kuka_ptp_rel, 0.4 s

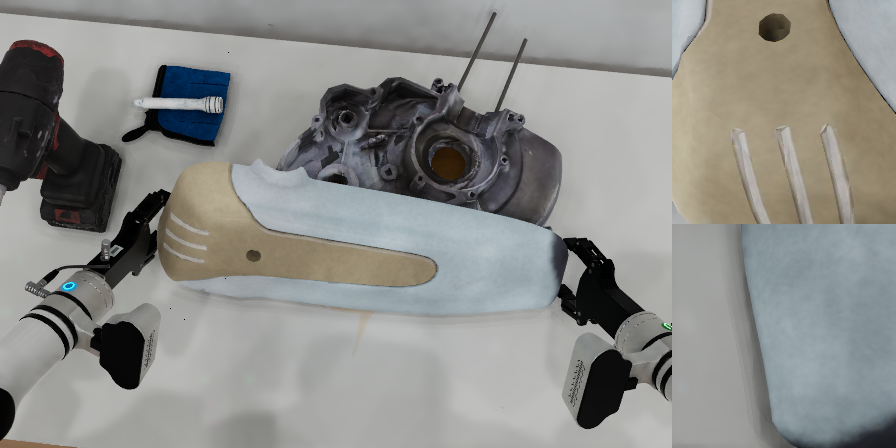R joints 61 92 -69 80 137 71 -238, 381 -288 52, 66 29 -69, 73 -3 68, 62. L joints 1 -96 118 83 -63 -14 119, 417 233 75, 74 -30 -60, -56 23 -80, 61. Camera 170 -2 934, 28 1 -96, 4 -100 0

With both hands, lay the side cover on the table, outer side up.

R: PTP_REL {A1 1.03, A2 -1.34, A3 -0.35, A4 5.46, A5 0.05, A6 3.32, A7 -2.79}
L: PTP_REL {A1 3.39, A2 -0.07, A3 -2.45, A4 5.25, A5 3.83, A6 -3.58, A7 -2.09}
L: GRIP(62.0)
